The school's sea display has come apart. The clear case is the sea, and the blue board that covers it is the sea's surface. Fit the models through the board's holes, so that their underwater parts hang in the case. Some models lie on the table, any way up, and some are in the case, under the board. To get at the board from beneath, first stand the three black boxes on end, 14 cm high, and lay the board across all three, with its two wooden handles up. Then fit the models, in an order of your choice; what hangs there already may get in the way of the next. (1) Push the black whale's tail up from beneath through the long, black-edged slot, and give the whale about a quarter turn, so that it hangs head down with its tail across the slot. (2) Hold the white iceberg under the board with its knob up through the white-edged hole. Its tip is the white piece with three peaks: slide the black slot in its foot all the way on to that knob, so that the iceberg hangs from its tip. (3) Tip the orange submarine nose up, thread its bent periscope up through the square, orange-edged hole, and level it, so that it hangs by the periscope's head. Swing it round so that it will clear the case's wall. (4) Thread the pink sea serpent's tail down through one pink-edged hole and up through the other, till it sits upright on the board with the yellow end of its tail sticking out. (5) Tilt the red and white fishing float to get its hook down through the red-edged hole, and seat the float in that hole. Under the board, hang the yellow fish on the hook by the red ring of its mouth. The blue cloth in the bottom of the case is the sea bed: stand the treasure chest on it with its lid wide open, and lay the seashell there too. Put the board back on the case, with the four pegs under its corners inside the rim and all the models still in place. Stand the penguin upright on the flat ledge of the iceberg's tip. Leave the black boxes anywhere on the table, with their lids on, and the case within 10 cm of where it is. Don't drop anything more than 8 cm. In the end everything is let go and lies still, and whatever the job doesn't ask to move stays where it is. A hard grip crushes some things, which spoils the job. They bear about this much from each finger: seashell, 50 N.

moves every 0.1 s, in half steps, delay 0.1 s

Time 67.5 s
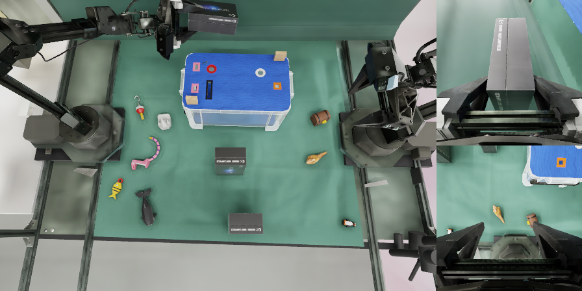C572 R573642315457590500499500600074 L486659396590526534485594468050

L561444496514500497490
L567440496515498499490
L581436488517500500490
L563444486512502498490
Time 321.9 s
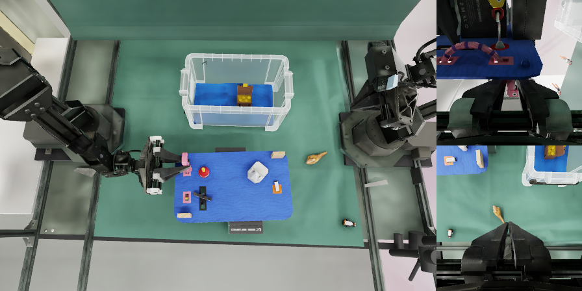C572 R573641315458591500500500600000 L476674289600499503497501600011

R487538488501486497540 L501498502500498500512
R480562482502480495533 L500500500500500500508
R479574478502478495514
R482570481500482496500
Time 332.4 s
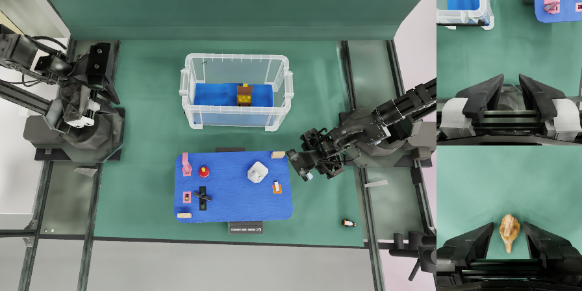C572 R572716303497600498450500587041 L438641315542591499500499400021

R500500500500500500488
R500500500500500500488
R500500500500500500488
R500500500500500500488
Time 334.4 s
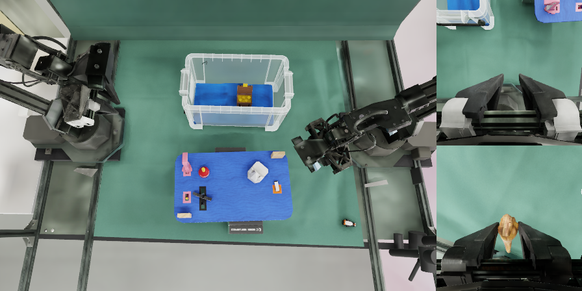C572 R566693301489599491454503589028 L438641315542591499500499400021

R418416517486494503500
R421438524489492498500
R426452524490490495500
R426456531489488498500
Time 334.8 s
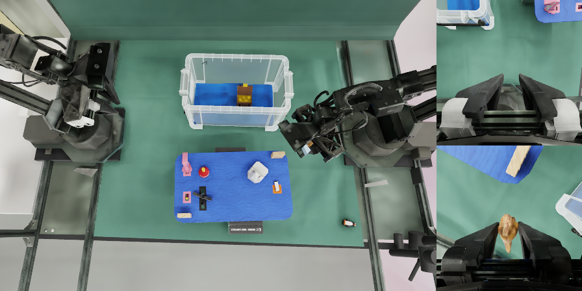C572 R554682305490598483450510586028 L438641315542591499500499400021

R426458535487486499500
R427460539487486501500
R430462542486486503500
R429462545487486505500
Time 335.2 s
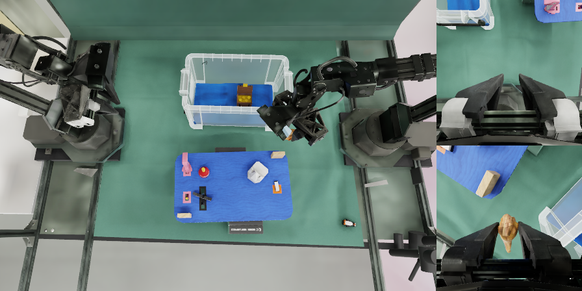C572 R542676311493596475441517579028 L438641315542591499500499400021

R433462548488486507500
R434466551488484509500
R433466554489484511500
R435470555489484511500
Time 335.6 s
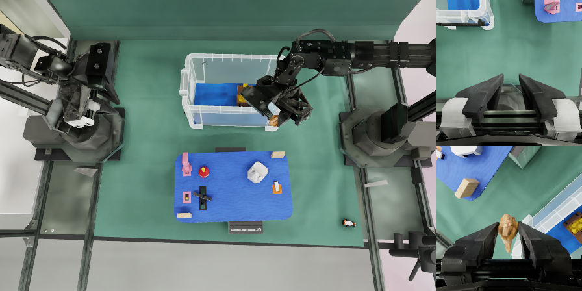C572 R530671321493594466432520570028 L438641315542591499500499400021

R435474559492484512500
R435480559492484514500
R436482557494484513500
R435488555497486514500
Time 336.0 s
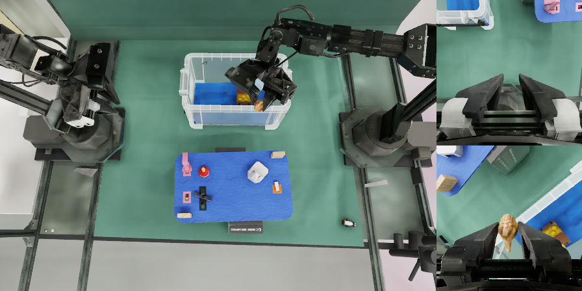C572 R521670330491592462424519563028 L438641315542591499500499400021

R431496555501486515500
R431500550503486514500
R430508542507486512500
R436512533508488510500
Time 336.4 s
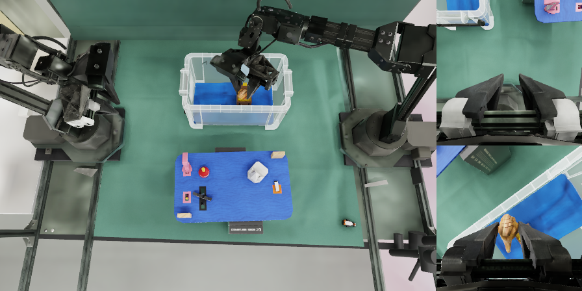C572 R510672339489592463418513556028 L438641315542591499500499400021

R442512527508490510500
R450508521508492510500
R466498513505494509500
R471496507505496507500
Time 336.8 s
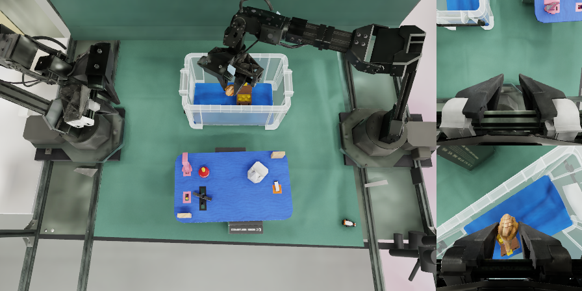C572 R503677343489593466416509553028 L438641315542591499500499400021

R471494507505496507500
R472496505505494507500
R475494501505494507500
R477492500503496507500
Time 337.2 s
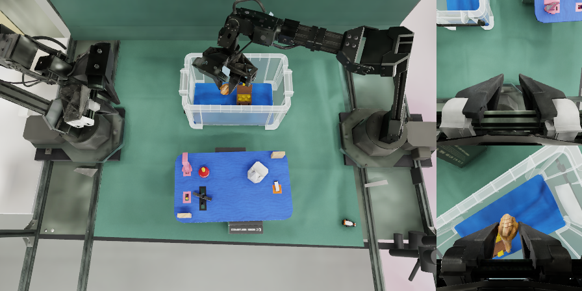C572 R499679345489594468414507551028 L438641315542591499500499400021

R477490500503496507500
R479492502503496507500
R479490502503496507500
R483486500503496507500
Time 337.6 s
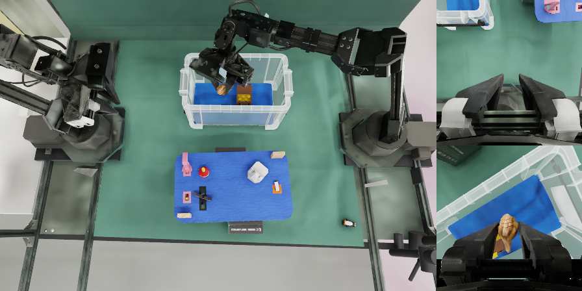C572 R497681346488594469414506550028 L438641315542591499500499400021

R486482497502496506500
R490482495502498506500
R491482493500498506500
R492482495500498506500
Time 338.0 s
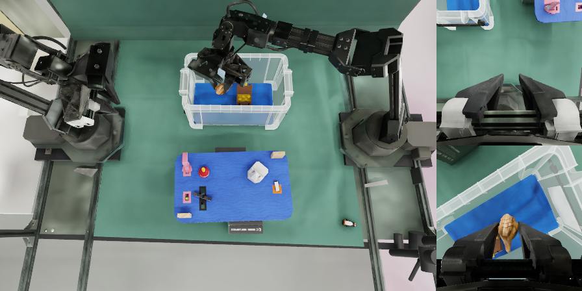C572 R496681346488594470413505550028 L438641315542591499500499400021

R493482494
R494482496
R494484496
R497488497
R499490498
